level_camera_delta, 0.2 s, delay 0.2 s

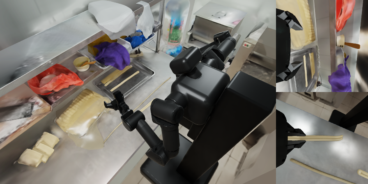R 366 1155 1059, -6 99 -16, -95 0 32, 16. L -200 984 753, -60 27 75, 78 0 62, 107. Camera 1171, 0 78 63, 100 0 0

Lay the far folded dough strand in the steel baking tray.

R500483500500500500493
